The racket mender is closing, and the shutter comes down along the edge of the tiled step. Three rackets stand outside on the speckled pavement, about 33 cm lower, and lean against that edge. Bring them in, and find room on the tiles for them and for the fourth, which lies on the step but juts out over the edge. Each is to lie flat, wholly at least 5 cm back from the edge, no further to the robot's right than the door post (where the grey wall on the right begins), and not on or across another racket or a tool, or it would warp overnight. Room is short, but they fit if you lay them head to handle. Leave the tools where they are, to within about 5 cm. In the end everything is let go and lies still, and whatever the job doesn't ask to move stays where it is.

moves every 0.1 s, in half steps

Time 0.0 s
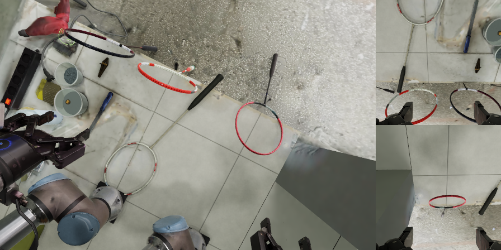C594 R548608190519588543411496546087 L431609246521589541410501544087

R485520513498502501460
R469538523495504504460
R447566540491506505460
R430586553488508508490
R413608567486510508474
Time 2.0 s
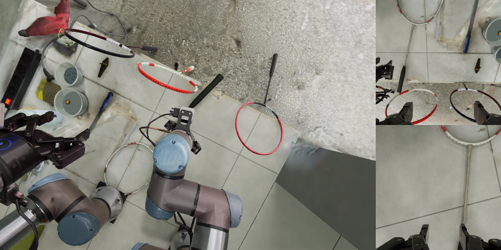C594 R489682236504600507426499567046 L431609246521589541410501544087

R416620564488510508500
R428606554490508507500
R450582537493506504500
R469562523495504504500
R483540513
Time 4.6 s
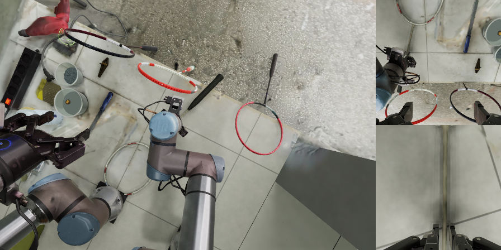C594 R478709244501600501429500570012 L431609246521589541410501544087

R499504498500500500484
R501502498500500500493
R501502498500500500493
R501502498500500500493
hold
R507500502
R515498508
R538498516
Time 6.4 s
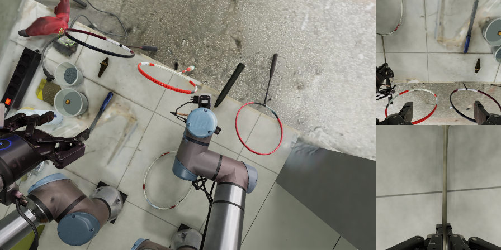C594 R510701243509600498414508550007 L431609246521589541410501544087

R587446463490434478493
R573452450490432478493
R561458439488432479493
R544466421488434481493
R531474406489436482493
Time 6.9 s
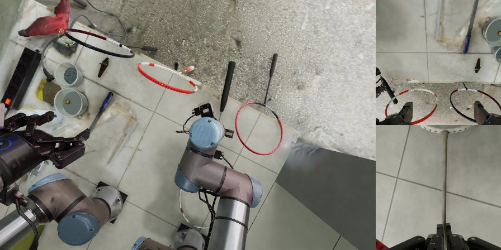C594 R521694236520598497404520517003 L431609246521589541410501544087

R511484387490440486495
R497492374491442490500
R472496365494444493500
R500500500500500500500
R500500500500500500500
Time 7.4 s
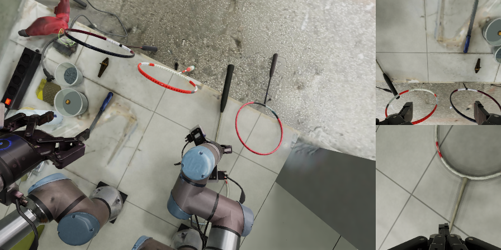C594 R521693221525597500404525492000 L431609246521589541410501544087

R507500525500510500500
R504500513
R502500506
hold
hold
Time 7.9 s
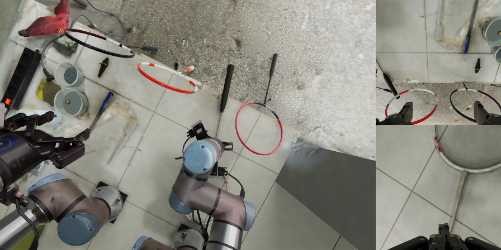C594 R521693223525597499403525495000 L431609246521589541410501544087

hold
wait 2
R500508500502506508536
R498516501504514515536
R496536501508526527536
R494556500509536537536
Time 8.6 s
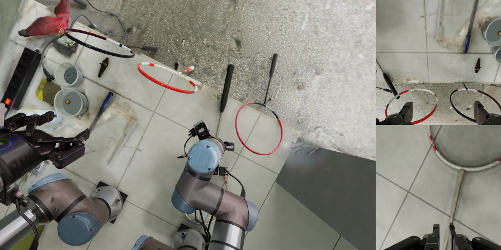C594 R521695223520598499402520500023 L431609246521589541410501544087

R492570500509540539521
R492580500509538539506
R494574502506530529500
R496564501504520522500
R498550501504512513500
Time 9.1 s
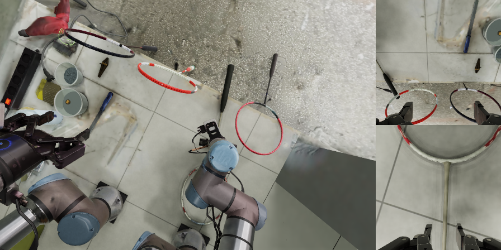C594 R520705224502600501402502518036 L431609246521589541410501544087

R498536499502506508500
R498524499501504504464
R499514498501502502464
R500508500500502500464
R500504500
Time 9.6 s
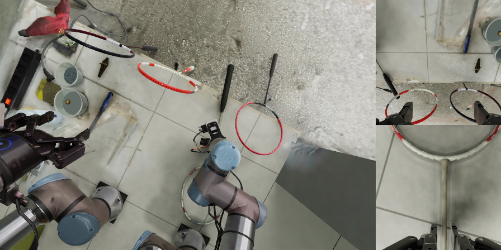C594 R520709224500600501402500520014 L431609246521589541410501544087

R500504500500500500479
R500502500500500500493
R499502498500500500493
R499502498500500500493
R500482494501492498493
R503464489502482493493
R508442469502472491493
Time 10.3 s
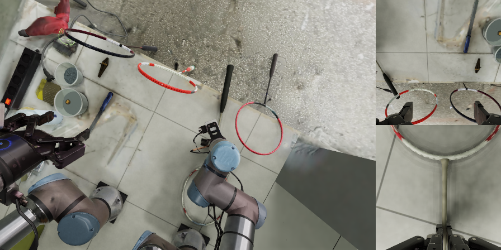C594 R520708223501600502402501517007 L431609246521589541410501544087

R512426455503464489493
R515426429499460490493
R518432410497458488493
R513444392495458491493
R506456382493458491493
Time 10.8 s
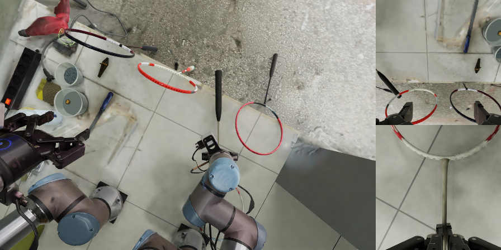C594 R522698212506600502400506497007 L431609246521589541410501544087

R487468381492456494493
R469476384493454496493
R441480403494450500493
R416484418496446501493
R396488434497442503493
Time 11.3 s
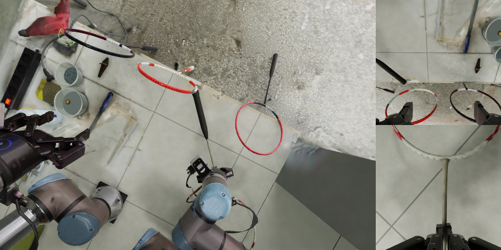C594 R517694197508600500404507473007 L431609246521589541410501544087

R382492444497438505493
R373496449498434507493
R371500448498432507493
R368506446498430507493
R369510442498430507493
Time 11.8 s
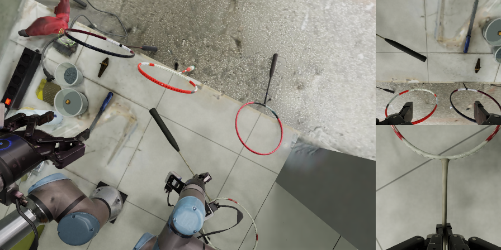C594 R498693189504600501419504442007 L431609246521589541410501544087

R370516439498432507493
R371518435498432507493
R372522433497436505493
R374524432499438504493
R378528431499444504493
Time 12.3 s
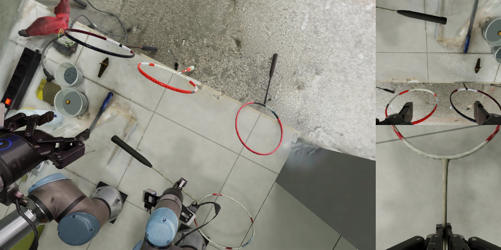C594 R478696179501600501443501418007 L431609246521589541410501544087

R383530432499448504493
R394532435499452504493
R401534439499458504493
R416536447501464502493
R429538454501470502493
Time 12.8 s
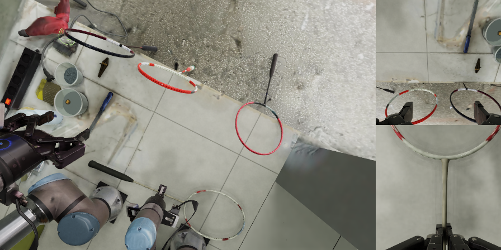C594 R463701170499600500464500407007 L431609246521589541410501544087

R451540468501480502493
R469544480501488502493
R482536488500492500493
R492530494
R495520497
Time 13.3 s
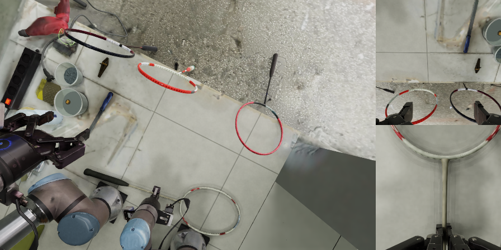C594 R458707167499600500471500404007 L431609246521589541410501544087

R498512499
R499506498
hold
hold
hold
hold
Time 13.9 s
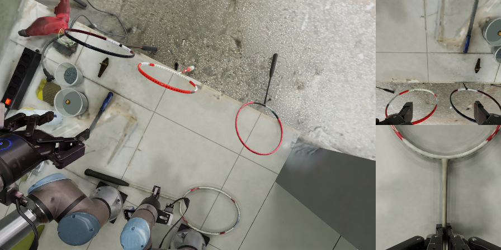C594 R458708167499600500471500404007 L431609246521589541410501544087

R500498500500500500521
R501496502500500500521
R501488502500500500521
R500480500500500500521
R501458502500500500509
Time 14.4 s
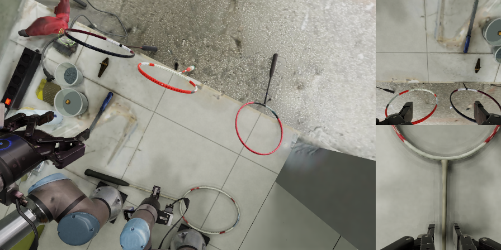C594 R458707166499600500471500404028 L431609246521589541410501544087

R501440502
R515428525500508500519
R532422547500516500519
R556422580502526499519
R573422604502532499518
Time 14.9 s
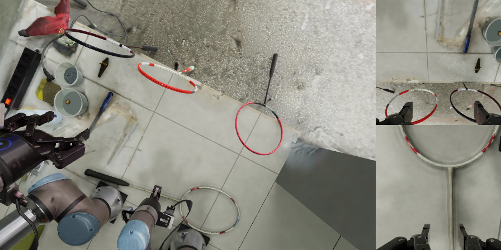C594 R461697171499600500466500406045 L431609246521589541410501544087

R593426629502540499500
R606432644502546499500
R619438660502554499500
R628442669502558499500
R636450675501562498500
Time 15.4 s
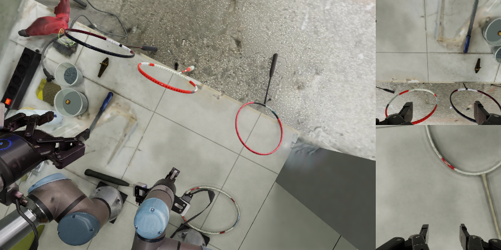C594 R476687193500600502444501417047 L431609246521589541410501544087

R641454678501566498500
R645464679501568498500
R647470678503572497500
R653480677504574499500
R656486674504576499500
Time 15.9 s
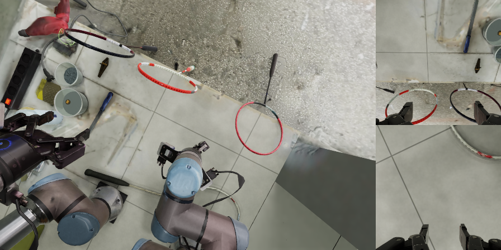C594 R495681217501600502421503439047 L431609246521589541410501544087

R663498670502576499500
R666506665502576499500
R674520656502576499500
R677532647501576502500
R682550635501576502500
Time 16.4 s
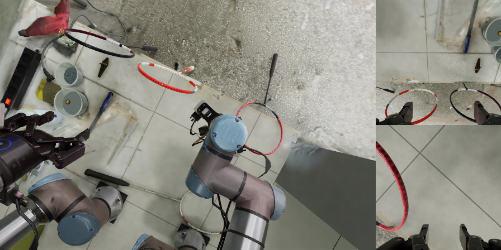C594 R522682245503600503403503478047 L431609246521589541410501544087

R687562623501576502500
R687578609501574504500
R686588597503570503500
R681598581503566503500
R676606568503562503500
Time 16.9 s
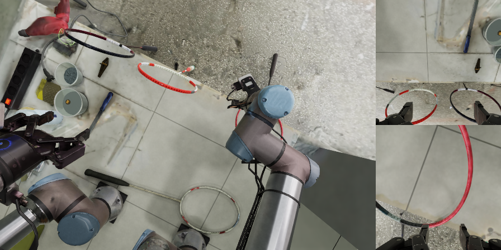C594 R550694261502600503401502515047 L431609246521589541410501544087

R661608554501556502500
R649608542501552502500
R626602533501544502500
R607596524501536502500
R575576514501526502500
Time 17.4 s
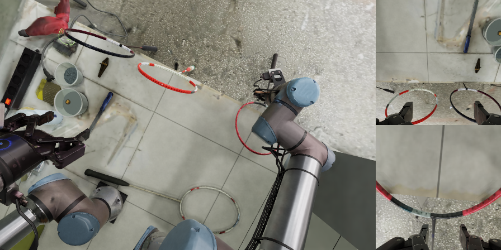C594 R571709267502600503408501539047 L431609246521589541410501544087

R548560509501516502500
R528538504501510502500
R515524502
R507514502
R504508501
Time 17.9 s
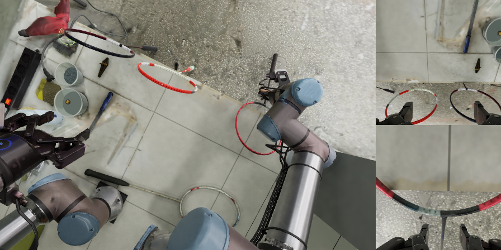C594 R575714268502600503410500544047 L431609246521589541410501544087

R502504501
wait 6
R500514500
R500528500
R501544502
R501556502
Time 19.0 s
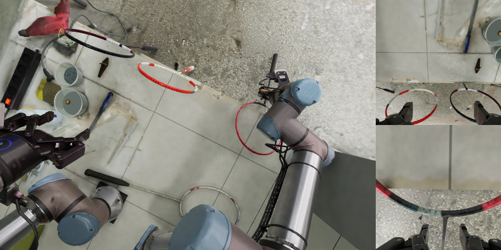C594 R576718268501600503410500545047 L431609246521589541410501544087

R501556502
R500550500
R500536500499498498460
R500524500500498500460
R500514500500498500460
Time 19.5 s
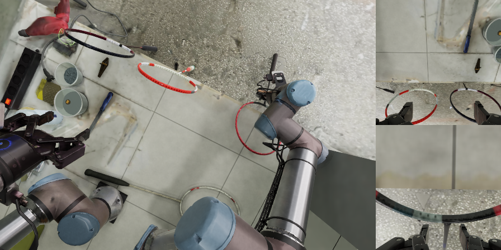C594 R576724269502600503410500544039 L431609246521589541410501544087

R498508499
R498504499500500500469
R498502499500500500484
R498502499500500500493
R498502499500500500493
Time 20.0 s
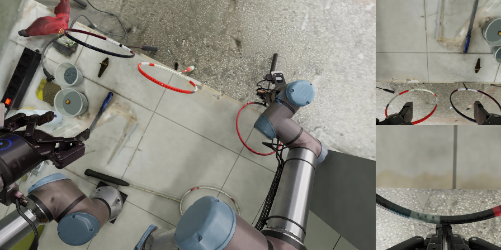C594 R576725269502600503410500544007 L431609246521589541410501544087

R498502499500500500493
hold
R497484497
R497466497
R491428490502500499493
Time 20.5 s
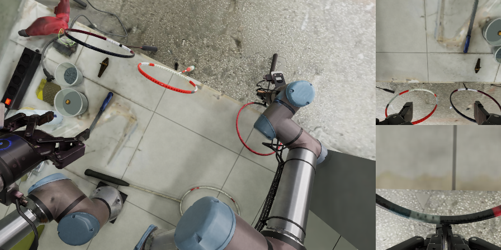C594 R576724268502600503410500544007 L431609246521589541410501544087

R488394489505500496493
R466372474508506491493
R443364462509512489493
R416370447512520484493
R397376438513526480493
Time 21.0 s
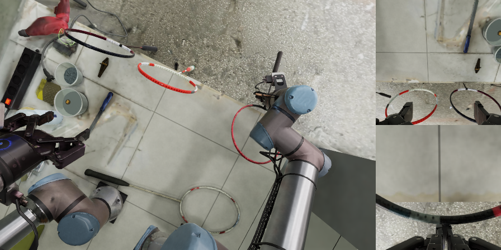C594 R570707264506600506412502548007 L431609246521589541410501544087

R380388428516532475493
R368398423517538472493
R355410417520542469493
R348418412522546467493
R341430408521550465493
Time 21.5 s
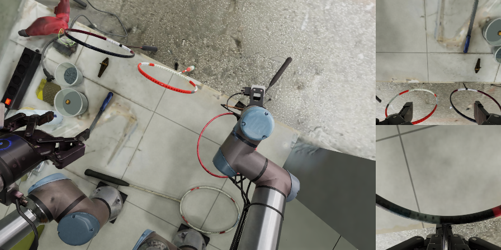C594 R549692252522597512424509565007 L431609246521589541410501544087

R335438404523554464493
R332450400522556462493
R330458399522558462493
R329468397523560464493
R327476396523560464493
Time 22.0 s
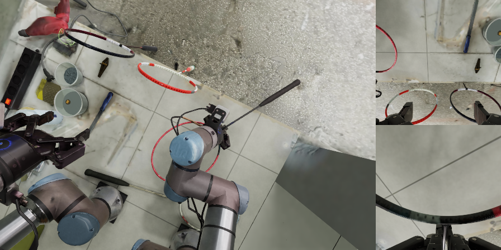C594 R526686239542590512446514583007 L431609246521589541410501544087

R328488393522562467493
R329498391520562469493
R336510391519562472493
R339520390518562474493
R348530392516560477493
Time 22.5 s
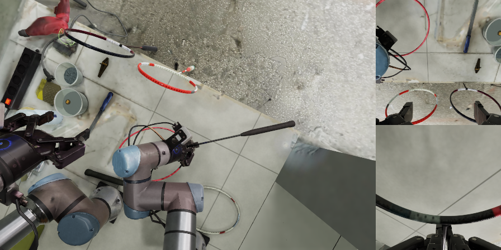C594 R500686223558581504478511597007 L431609246521589541410501544087

R355538392515560479493
R369546398513558482493
R380550399512556484493
R398554406511552487493
R412556411511548488493
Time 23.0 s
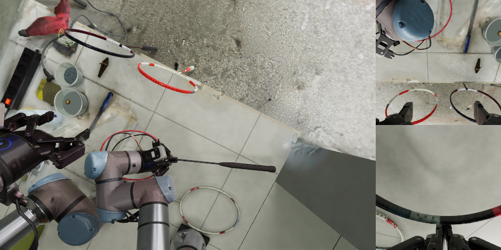C594 R478694206565576489512504599007 L431609246521589541410501544087

R432556424509542489493
R448554434508536491493
R466546454505526495493
R479538471503516497493
R487526485501510498493
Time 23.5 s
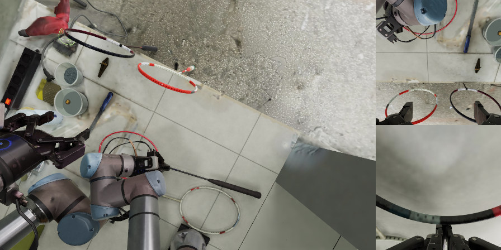C594 R471702197565574481528500596007 L431609246521589541410501544087

R493516491
R497508497
hold
hold
hold
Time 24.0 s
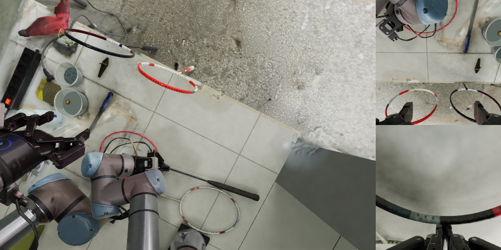C594 R470704196565573479530500595007 L431609246521589541410501544087

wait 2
R498508501
R501518502
R501522502
R501522502
R500516500500498500520
R502508499500498500520
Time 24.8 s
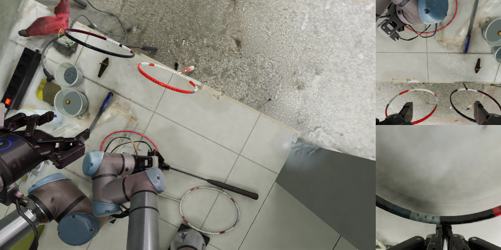C594 R470706196565573480530500595007 L431609246521589541410501544087

R501496498500498500520
R501484498500498500520
R502462499500498500509
R500440500
R529430527499492513519
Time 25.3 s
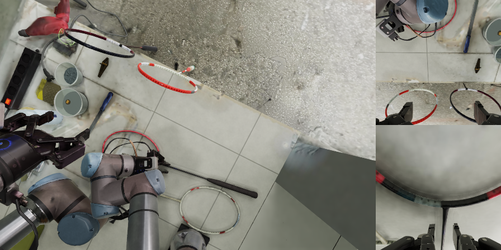C594 R470703196565573480529500596028 L431609246521589541410501544087

R555426553501486525519
R591432586499476542519
R617436610501470554519
R636444632500460565500
R646448645500454573500
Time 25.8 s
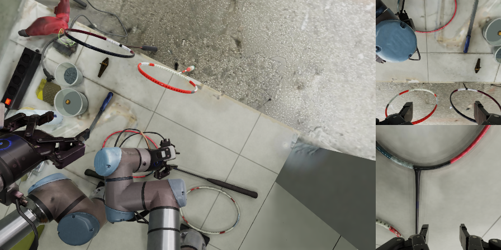C594 R481694207552584485519506598047 L431609246521589541410501544087

R650454659499448577500
R650456669500444581500
R644460677499440584500
R638466685497438584500
R624472691495434583500
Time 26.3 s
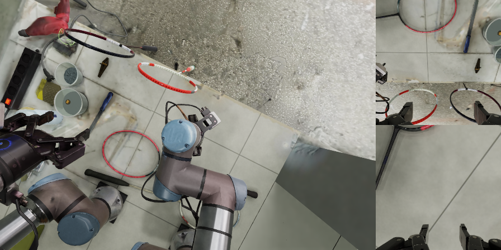C594 R502688232516598492488510599047 L431609246521589541410501544087

R609476698494432581500
R576480701494430573500
R546486703492428565500
R503492699490428553500
R468500692490426545500
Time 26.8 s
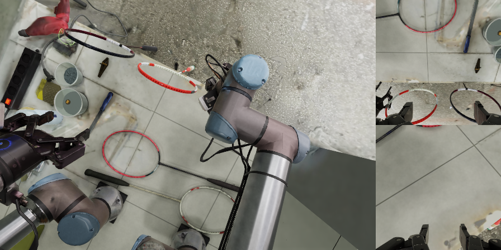C594 R514684265479597485448502585047 L431609246521589541410501544087

R427508675490426532500
R396514659493426525500
R372520634494430516500
R358524616496434509500
R361528588497444505500
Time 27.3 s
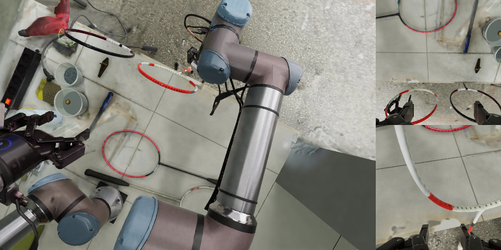C594 R501686287475593473422497563047 L431609246521589541410501544087

R369532567498452501500
R403530540500466500500
R436530523500478500500
R463522510500488500500
R482516503
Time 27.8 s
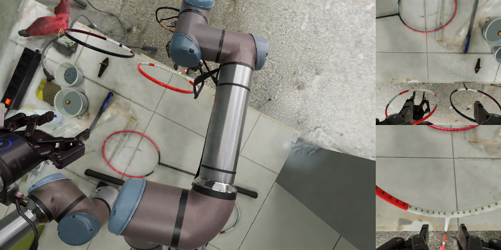C594 R485690295480593468411497546047 L431609246521589541410501544087

R492510502
R496506501
hold
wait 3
R498514494
R495526491
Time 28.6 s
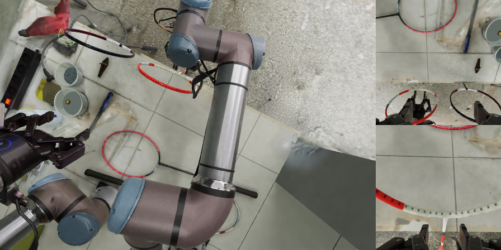C594 R484692295480593468411497545047 L431609246521589541410501544087

R492540486
R489550482
R489544484
R490536486
R491524490500500500460
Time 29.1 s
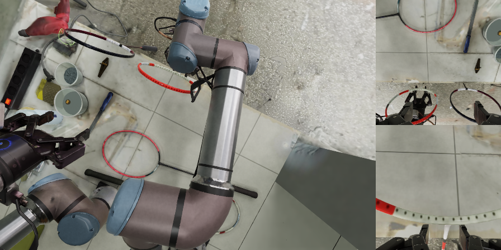C594 R483699293481593468411497545047 L431609246521589541410501544087

R494514493500500500460
R495506497502500499460
hold
R498498501502502499469
R500494500502502499484
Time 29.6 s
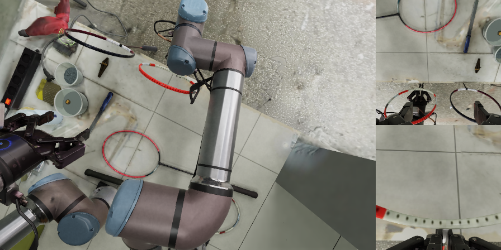C594 R482701292481593468411497545008 L431609246521589541410501544087

R500494500500502500492
R500494500500500500492
R501494502500500500493
R500496500
R501496502
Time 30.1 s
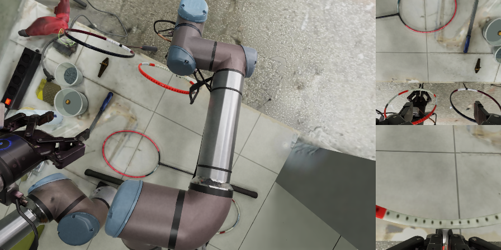C594 R482701292481593468411497545008 L431609246521589541410501544087

hold
hold
hold
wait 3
R499486498
R499468498
